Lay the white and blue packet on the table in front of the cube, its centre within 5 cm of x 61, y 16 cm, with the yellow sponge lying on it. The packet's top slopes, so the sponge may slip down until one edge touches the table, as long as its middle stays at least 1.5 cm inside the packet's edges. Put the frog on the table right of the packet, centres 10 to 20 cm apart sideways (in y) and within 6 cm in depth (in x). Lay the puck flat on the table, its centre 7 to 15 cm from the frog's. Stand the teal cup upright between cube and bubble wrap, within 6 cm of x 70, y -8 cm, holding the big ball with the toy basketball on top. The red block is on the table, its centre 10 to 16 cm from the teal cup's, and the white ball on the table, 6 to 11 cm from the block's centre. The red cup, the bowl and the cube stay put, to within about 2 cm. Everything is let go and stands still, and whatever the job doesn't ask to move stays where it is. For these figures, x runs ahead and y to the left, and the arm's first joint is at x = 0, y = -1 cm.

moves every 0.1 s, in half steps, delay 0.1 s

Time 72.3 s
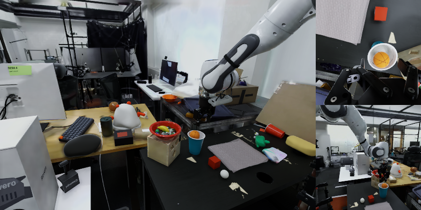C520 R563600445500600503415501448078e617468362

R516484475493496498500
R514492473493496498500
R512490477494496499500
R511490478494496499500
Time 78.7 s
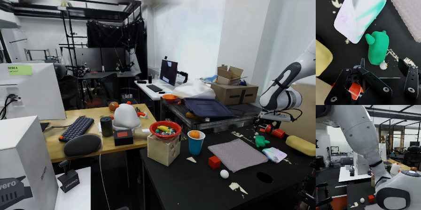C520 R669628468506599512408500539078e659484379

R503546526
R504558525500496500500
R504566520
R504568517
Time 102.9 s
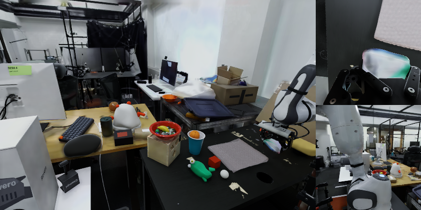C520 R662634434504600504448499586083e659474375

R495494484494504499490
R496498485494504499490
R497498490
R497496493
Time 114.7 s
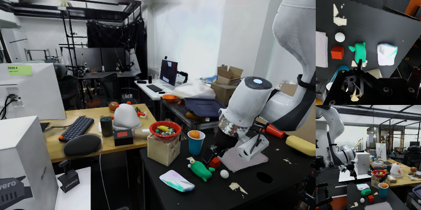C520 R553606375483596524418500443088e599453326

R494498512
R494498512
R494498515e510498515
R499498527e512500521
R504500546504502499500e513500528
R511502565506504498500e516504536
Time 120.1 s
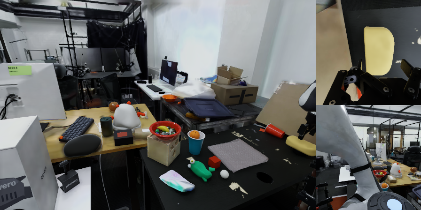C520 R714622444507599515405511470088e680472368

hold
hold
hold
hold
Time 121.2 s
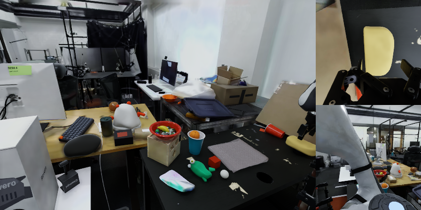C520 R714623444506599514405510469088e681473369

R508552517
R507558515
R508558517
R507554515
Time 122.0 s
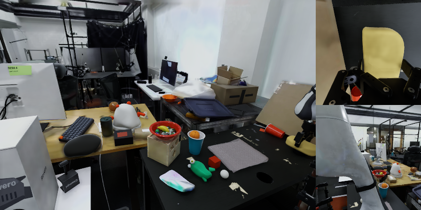C520 R715638445505599512405508469088e683485373

R503500503506498498460
R504496505506498498460
R503498503506500498460
R503498503506500498460
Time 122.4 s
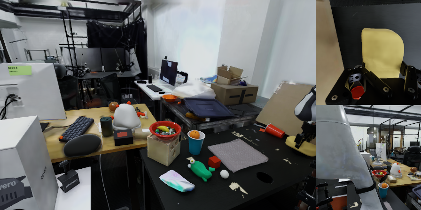C520 R715638445504599513406508468073e683485373

R503498503505500496460
R503498503505500496460
R503498503505500496490
R503498503505500496490
R503498503505500496490
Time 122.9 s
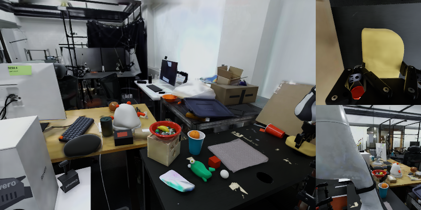C520 R715638445504599513406508468073e683485373

hold
R497490493
R492482486
R484466480
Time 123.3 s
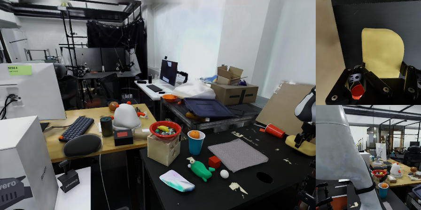C520 R715638446506599515406510469073e683485373

R479452474
R468436467
R460422463
R460406476
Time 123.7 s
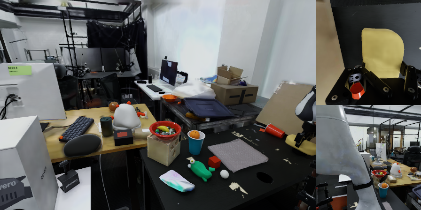C520 R713635444506599516406511468073e682481372

R466394489
R477412493
R486438488496506501490
R491466479494506502490
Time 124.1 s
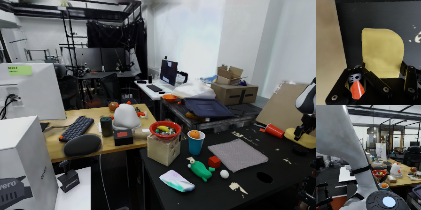C520 R709623446506598518407512466073e679473369

R494482477493506501490
R495490478493506501490
R495488481494506502490
R494486487494506502490
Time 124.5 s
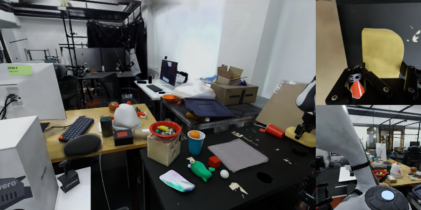C520 R709622445506598518407512467073e678471368

R494486487494506502490
R494486487494506502490
R494486487494506502490
R494486487494506502490
R494486487494506502490
R494486489496504501490
R497486493
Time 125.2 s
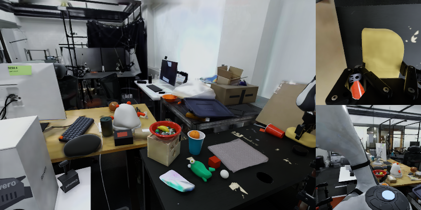C520 R708622444506599516406511468073e678470368

R498490494
R498496494
R499498496
hold
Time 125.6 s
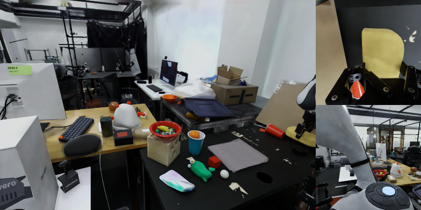C520 R708620443506599516406510468073e678469367

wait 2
R476500489497498500490
R451502478
R424496476496496498490
R410490480497494497490
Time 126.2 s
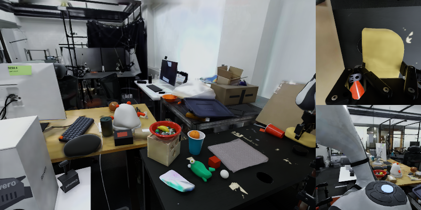C520 R704621441505599514406510468073e675468368

R407482487499494496490
R407478490502494496490
R411476492502494496490
R413476491502494496490
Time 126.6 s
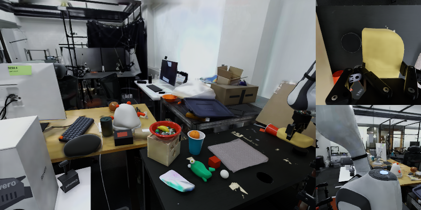C520 R688619439506599511407509464073e665464368

R437480495502494496490
R434482494502494496490
R431484494502494496490
R420484493500494497490
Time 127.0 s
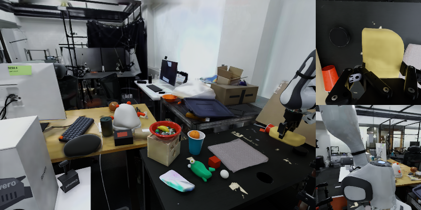C520 R677616438507599510408510462073e658461367

R434486494
R430486492502496499490
R430486490500494497490
R420486487499494498490
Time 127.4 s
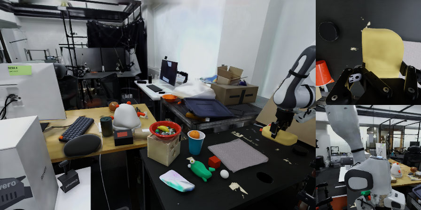C520 R665615437507599510409511459073e651459365

R434488492499494498490
R430488490497494497490
R429488488497494497490
R420486487497494497490
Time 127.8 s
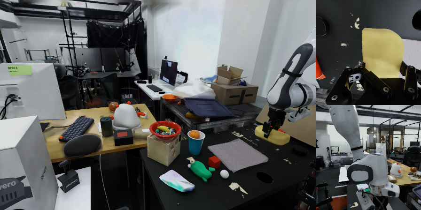C520 R654613435508599509410511457073e644457364

R434488489497494497490
R432490488497494497490
R430490487497492497490
R421490484497492497490
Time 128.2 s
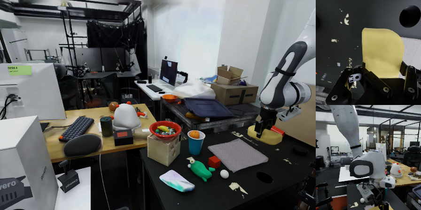C520 R640612433508599508412511454073e636456361

R436492487497494497490
R433492487497492497490
R430492487497492497490
R422492486496492495490
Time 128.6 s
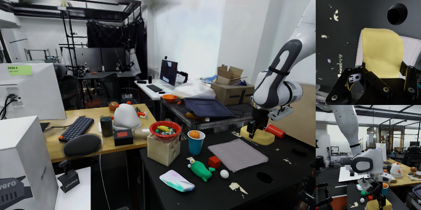C520 R630611430508599507413511452073e631455358

R437492492497492497490
R433494493499492496490
R431496494499492496490
R421496492499494496490
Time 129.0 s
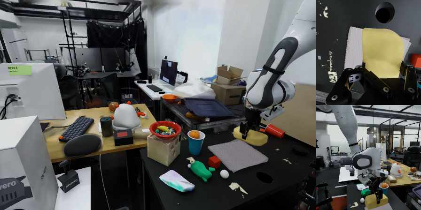C520 R618610427509599505414510450072e626454356

R433498497499494496490
R431498497499494496490
R428500497499492496490
R421500494499492496490
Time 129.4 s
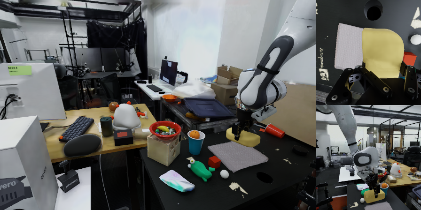C520 R606609423509599504415510448072e621454353

R433502497499494496490
R429506495499494496490
R425510493499494496490
R416512491499492496490
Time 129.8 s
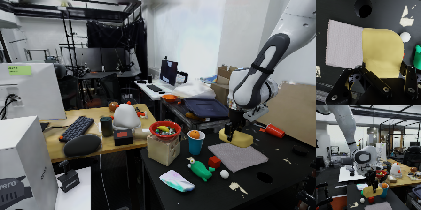C520 R596608420510599504416510446072e617454350

R428514497499492496490
R424518495499492496490
R423522493499492496490
R414524489499492496490
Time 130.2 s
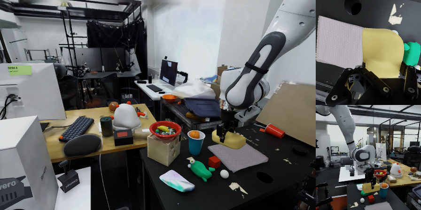C520 R585608416510599503418510444072e613455348

R428524494499494496490
R424526492499494496490
R422526489499492496490
R413528485499492496490
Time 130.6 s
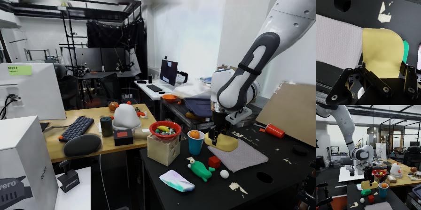C520 R573609411511599501419510442072e608457346

R426526491499492496490
R423528490501492494490
R420528490501492494490
R412530486499492496490
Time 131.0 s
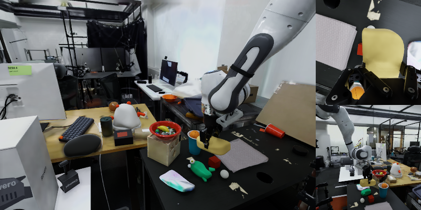C520 R563610407512599501421510440072e604459344

R426528491499494496490
R423530490499494496490
R422530489499494496490
R411530485499492496490
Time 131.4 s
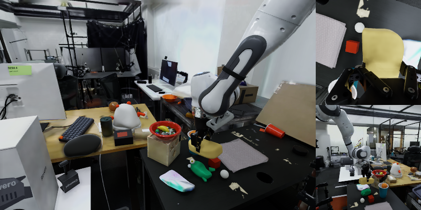C520 R552611402513599499422510438072e600462343

R426528491500494497490
R422530489500494497490
R417532487499494496490
R409532483499492496490
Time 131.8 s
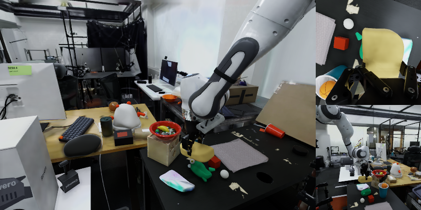C520 R541612397513599499424509436072e596465342

R423530490500494497490
R421540492500494497490
R420548493499494496490
R426548498499494496490
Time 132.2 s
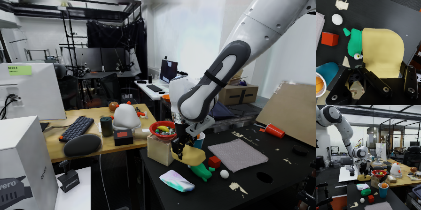C520 R531613393514599498426509434072e592470340

R436564497
R446578497
R459592500
R467598504
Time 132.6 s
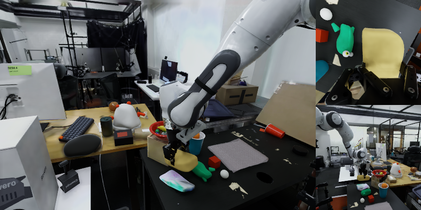C520 R522620389516599497427510433072e587478340

R475598510
R477596516
R478588518
R480582516
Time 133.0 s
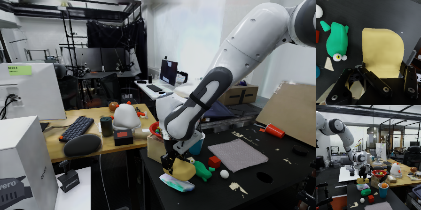C520 R522631388518598496427511432072e584487341

R487564513
R493548508504498505490
R492534509504498505516
R490524510504498505516
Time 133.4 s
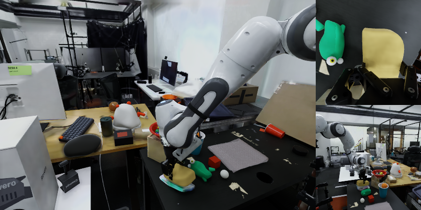C520 R522636388518598496427511432072e583491342

R489522512504498505516
R489522512504498505510
R490522510504498505500
R490522510504498505500
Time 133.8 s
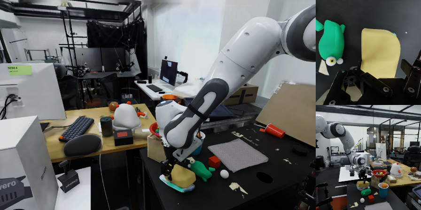C520 R522636388518598496427511432088e583491342

R490522510504498505500
R490522510504498505500
R490522510504498505500
R492520509
R495518507
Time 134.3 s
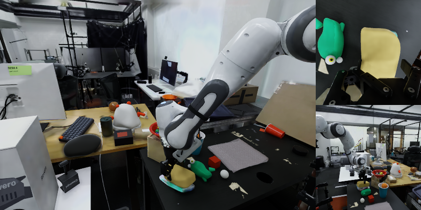C520 R521637388517599498428511432088e583492342

R494512505
R495494504
R494482502
R494464502
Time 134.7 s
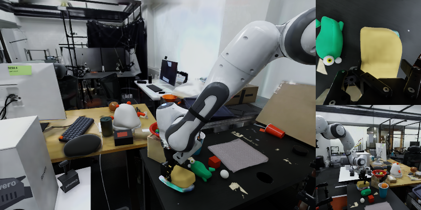C520 R521639389516599498428511432088e583493342

R493448501
R494432499
R501422494
R526422484
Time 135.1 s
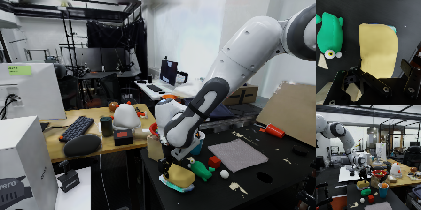C520 R518634390514599500428510432088e583490342

R550424475496500495500
R578434463495500494500
R597444455495500494500
R585456462
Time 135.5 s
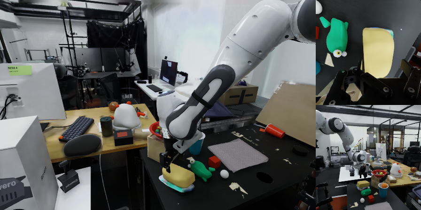C520 R521626388515599499427510432088e585482341

R585444468
R583428472
R571396489
R560368501
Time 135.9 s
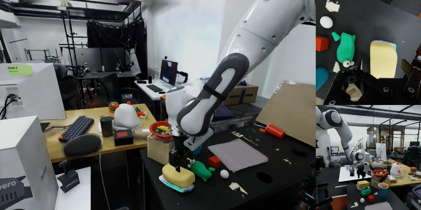C520 R532619385516599498427511432088e591471339

R544390503
R539422497
R535460490
R531484488496496495500
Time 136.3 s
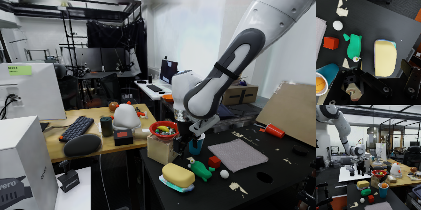C520 R533607387514599499426510433088e596462337

R528492490496496495500
R524492491496496495500
R521490494497496497500
R519488495497496497500
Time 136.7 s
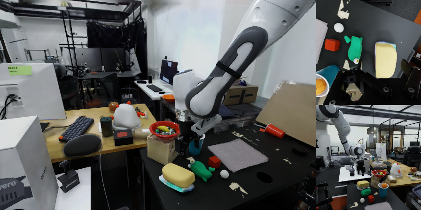C520 R535607386514599499426510433088e596461337

R517488496
R517488496
R517488496
R517488496
R517488496
R517488496
R516488497
R513488497
R510490497
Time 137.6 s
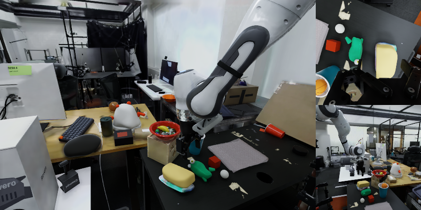C520 R536606385515599499427510433088e597461337

R509494498
R506496498
R504498499
R504498499
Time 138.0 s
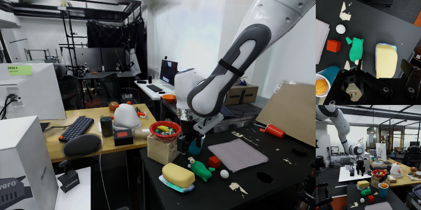C520 R537606385515599499427510433088e597460337

R504498499
R504498499
R504498499
R504498499
R503496500
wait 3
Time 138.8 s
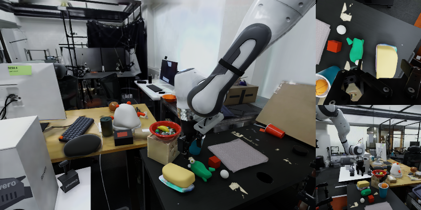C520 R537605385516599498427510432088e597460337

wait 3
R505502509e501502504
R518506532501506502500e505504516
R541514564500512503500e515508534
R570522603499520506500e527514555
R600534640502528509500e540520575
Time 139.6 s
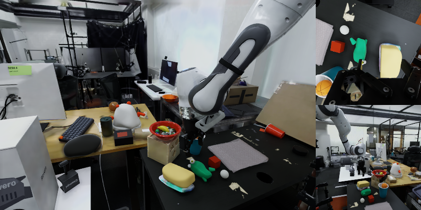C520 R541605390516599498425510435088e599460339

R632544666503534513500e554528593
R661556684504540515500e568536604
R690564688505544516500e586542610
R721568684509548518500e602546610
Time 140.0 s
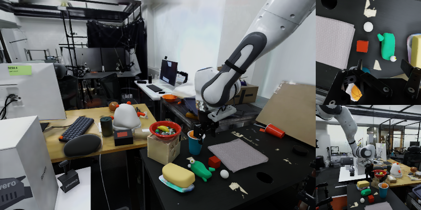C520 R564608415513599496415509449088e609461351

R649554624507536515500e574538579
R665556616508538517500e586540575
R690556609511542517500e601542571
R747560615515550516500e627546572
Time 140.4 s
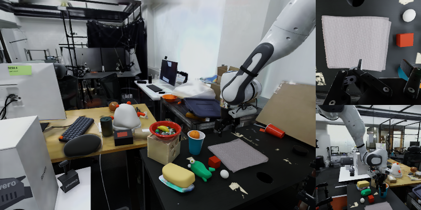C520 R598615437508600497406506468088e624465364

R690550586513538513500e602540556
R715554573512540511500e618544551
R729554557514544512500e625546540
R764556544518550509500e642550532
